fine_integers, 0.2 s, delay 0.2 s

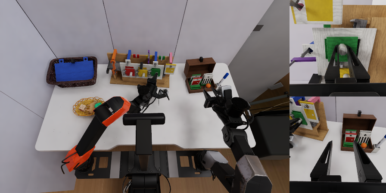R 277 -312 231, 95 18 -25, 18 -98 0, 39. L 442 -76 136, 92 -40 3, 2 -2 -100, 14. Camera -113 -1 855, 50 -1 -87, -1 -100 0
27729,-31218,23129,-23916,-2173,-18434,3856,44185,-7560,13626,-9839,14765,-15266,1440

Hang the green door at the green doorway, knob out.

27732,-31221,23132,-23916,-2164,-18439,3874,44195,-7603,12554,-9885,15002,-15085,0
